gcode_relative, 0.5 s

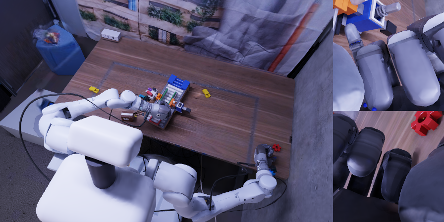R 450 -630 36, 68 -69 -24, -71 -70 2, 68, tips -59 -125 242, -55 -206 242, -19 -136 143, 4 -133 146, 21 -137 140. L 483 -4 107, 93 -14 -35, -16 -99 -4, 24, tips -80 149 215, -79 181 216, -35 142 113, -14 142 110, 7 145 107. Camera -170 -242 1221, 48 18 -86, 34 -94 0

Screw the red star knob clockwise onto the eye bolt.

T1 G91 G1 X1.6 Y-4.9 Z-1.3 A1.0 B0.3 C-0.6 S70.0
T2 G91 G1 X0.0 Y0.0 Z0.0 A0.0 B0.0 C0.0 S26.5
T2 M100 (index) -0.4 0.9 0.2
